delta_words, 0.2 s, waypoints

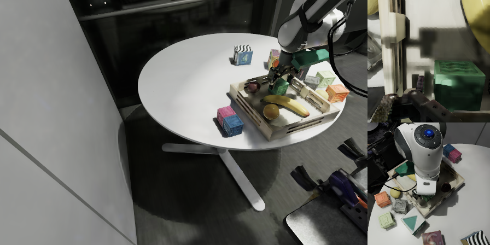R 378 506 675, 1 100 -1, -94 1 -34, 83. Camera 547, -5 72 69, 100 7 0

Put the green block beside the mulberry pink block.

R left 1 down 5 away 4 cw 1 tipleft 1 open 1
